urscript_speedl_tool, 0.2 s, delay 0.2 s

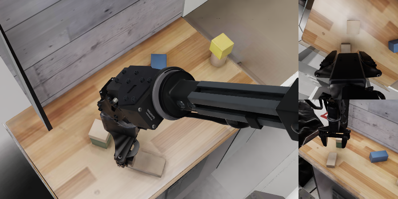R -20 496 186, 1 100 0, 30 0 95, 49. Camera 568, 0 89 46, 100 -1 0

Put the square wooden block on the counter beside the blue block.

speedl(in_tool([0.089, 0.018, 0.084, -0.01, 0.10, 0.02]), a=5)
rq_move(0)
